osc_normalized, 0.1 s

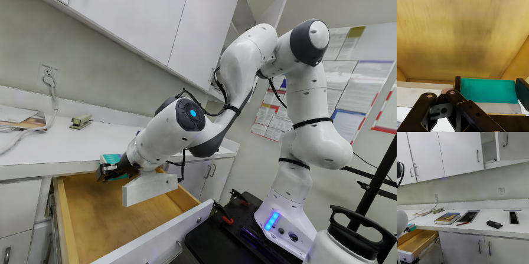R 410 429 -10, 65 -4 -76, 2 100 -4, 70. Camera 23 623 250, 59 -80 -12, -74 -60 31

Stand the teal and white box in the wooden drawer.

[0.002, 0.001, -0.093, 0.000, 0.000, 0.000, 0.33]
